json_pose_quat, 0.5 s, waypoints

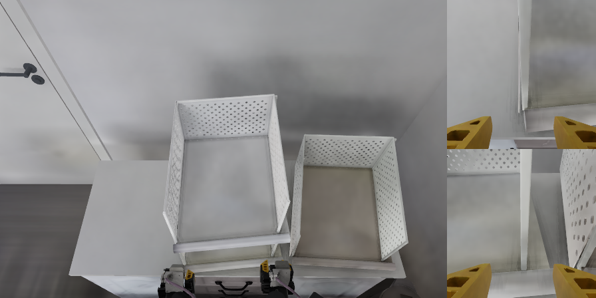R 300 -139 96, 96 1 -27, 1 -100 0, 46. L 265 171 101, 89 -1 -46, 0 -100 2, 45. Camera 18 -5 1155, 58 3 -82, 2 -100 -3
{"right": {"position": [0.300, -0.139, 0.096], "rotation": [0.003, -0.798, -0.004, -0.603], "gripper": 0.046}, "left": {"position": [0.265, 0.171, 0.101], "rotation": [0.009, 0.854, 0.005, 0.521], "gripper": 0.045}}

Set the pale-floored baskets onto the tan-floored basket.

{"right": {"position": [0.351, -0.139, 0.070], "rotation": [0.001, -0.796, -0.002, -0.605], "gripper": 0.033}, "left": {"position": [0.314, 0.174, 0.073], "rotation": [-0.007, 0.816, -0.006, 0.578], "gripper": 0.032}}
